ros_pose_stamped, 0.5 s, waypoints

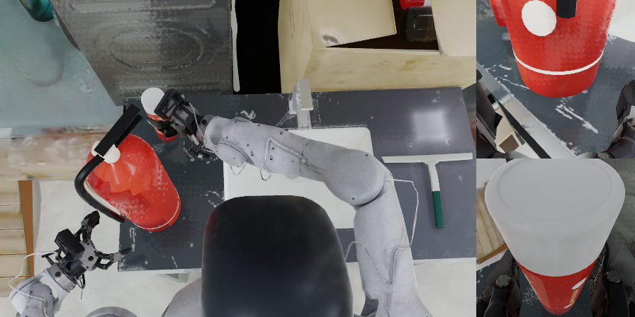R 552 218 160, 48 85 -22, 87 -50 -1, 64. L 261 328 79, 68 -73 -5, -73 -68 0, 116. Camera 72 25 1163, 32 -1 -95, -4 -100 0
right_pose: {position: {x: 0.5523, y: 0.2183, z: 0.1598}, orientation: {x: -0.677, y: -0.390, z: -0.538, w: 0.316}}
right_gripper: {position: 0.0639}
left_pose: {position: {x: 0.2610, y: 0.3282, z: 0.0792}, orientation: {x: 0.664, y: -0.288, z: 0.633, w: 0.275}}
left_gripper: {position: 0.1159}

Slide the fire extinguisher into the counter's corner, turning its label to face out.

right_pose: {position: {x: 0.5523, y: 0.2106, z: 0.1852}, orientation: {x: -0.673, y: -0.387, z: -0.544, w: 0.317}}
right_gripper: {position: 0.0229}
left_pose: {position: {x: 0.2610, y: 0.3282, z: 0.0793}, orientation: {x: 0.664, y: -0.288, z: 0.633, w: 0.275}}
left_gripper: {position: 0.1157}
